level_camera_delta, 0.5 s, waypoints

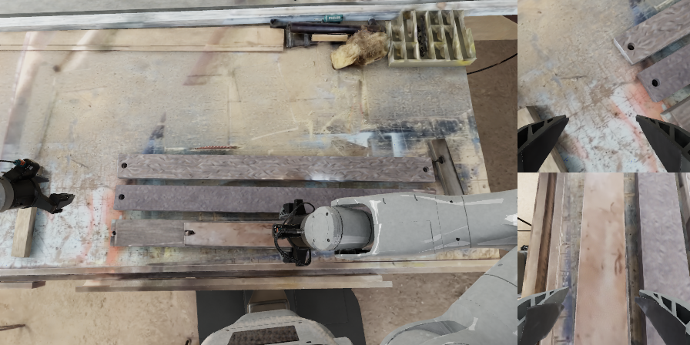R 39 847 47, -41 91 1, 2 -1 100, 79. L -525 792 156, 12 96 26, 86 3 -52, 78. Camera 911, -3 97 24, 100 3 0

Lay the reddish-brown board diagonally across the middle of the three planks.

R501530500500500500500 L470504491501488499501
